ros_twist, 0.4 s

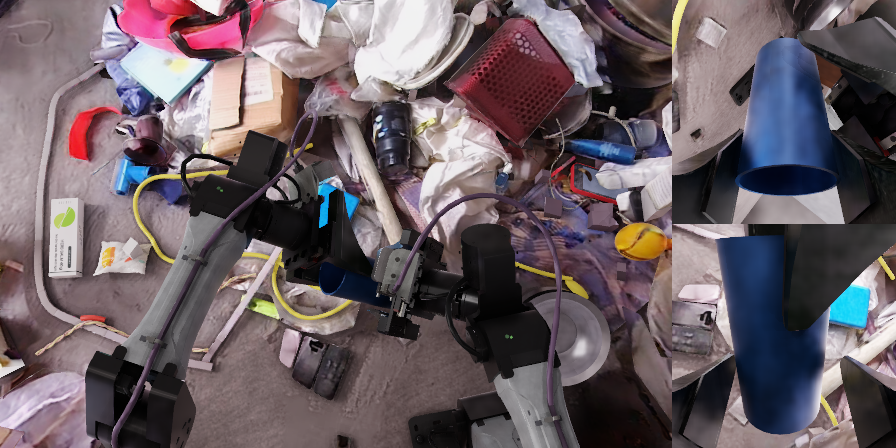R 229 -118 170, 45 75 -48, 89 -43 17, 86. L 243 -71 197, -29 -78 -56, -2 -58 81, 66. Camera 60 -18 1040, 29 -5 -96, -18 -98 0

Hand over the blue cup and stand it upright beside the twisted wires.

right_twist: {linear: {x: 0.000, y: 0.000, z: 0.000}, angular: {x: 0.00, y: 0.00, z: 0.00}}
right_gripper: {position: 0.087}
left_twist: {linear: {x: 0.044, y: 0.103, z: 0.058}, angular: {x: 0.05, y: -0.04, z: 0.04}}
left_gripper: {position: 0.052}
